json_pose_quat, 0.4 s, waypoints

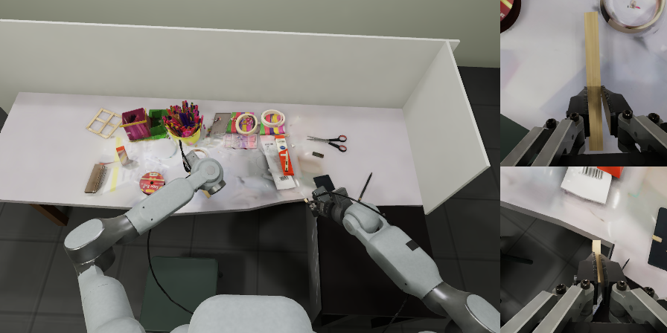R 545 -213 52, 48 32 -82, 56 -83 0, 8. L 601 188 51, 30 18 -94, 65 -75 7, 14. Camera 37 10 1233, 48 0 -88, 4 -100 2
{"right": {"position": [0.545, -0.213, 0.052], "rotation": [0.087, -0.913, -0.277, -0.287], "gripper": 0.008}, "left": {"position": [0.601, 0.188, 0.051], "rotation": [0.031, -0.920, -0.349, -0.177], "gripper": 0.014}}

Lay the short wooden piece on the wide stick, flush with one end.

{"right": {"position": [0.569, -0.124, 0.068], "rotation": [0.112, -0.887, -0.343, -0.289], "gripper": 0.000}, "left": {"position": [0.605, 0.092, 0.049], "rotation": [0.020, -0.908, -0.374, -0.185], "gripper": 0.000}}
